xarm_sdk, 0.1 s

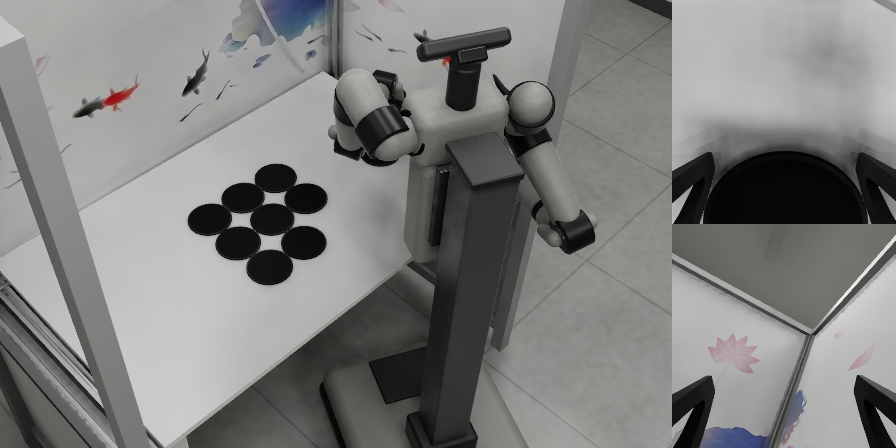R 253 -161 362, 35 35 87, 8 -94 34, 90. L 535 -52 16, 22 -16 -96, -60 -80 0, 90. Base. Camera -1164 638 1573, 66 -21 -72, -31 -95 0
right.set_servo_cartesian([253.0, -161.2, 361.8, 21.3, -21.0, 177.2])
right.set_gripper_position(846)
left.set_servo_cartesian([534.7, -51.6, 15.5, -179.9, -15.9, -37.0])
left.set_gripper_position(847)
base.move(0.0, 0.0, 0.0)

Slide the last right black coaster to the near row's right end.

right.set_servo_cartesian([252.9, -161.2, 361.8, 21.3, -20.9, 177.2])
right.set_gripper_position(842)
left.set_servo_cartesian([530.1, -47.7, 13.1, -180.1, -16.6, -37.1])
left.set_gripper_position(842)
base.move(-0.2, 0.2, 0.0)
